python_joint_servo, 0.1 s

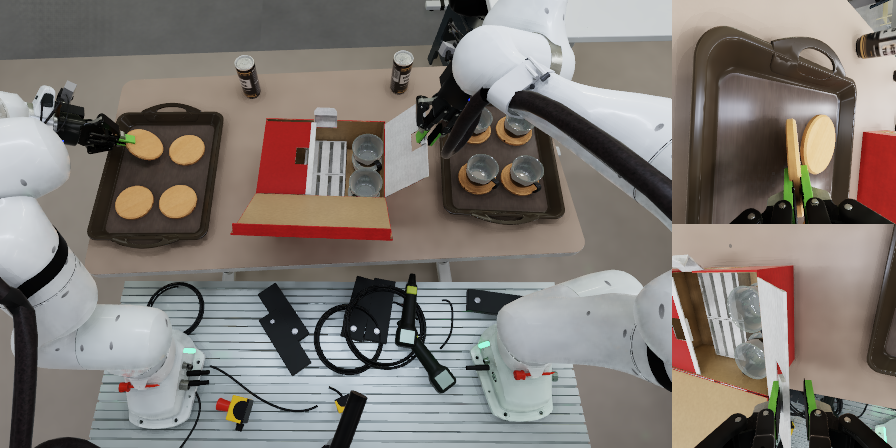R joints 16 -28 1 -136 23 112 13, 382 -211 221, -8 35 -93, -8 -93 -35, 25. L joints -3 16 35 -122 -59 104 50, 523 507 64, 18 -74 -65, 15 -63 76, 8. Camera -151 -9 959, 42 0 -91, -4 -100 -1
right.servo_j([0.274, -0.488, 0.021, -2.377, 0.403, 1.959, 0.231])
right.gripper.move(0.025)
left.servo_j([-0.059, 0.277, 0.603, -2.134, -1.032, 1.814, 0.873])
left.gripper.move(0.008)

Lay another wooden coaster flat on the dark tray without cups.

right.gripper.move(0.024)
left.servo_j([-0.056, 0.277, 0.600, -2.134, -1.033, 1.814, 0.873])
left.gripper.move(0.005)
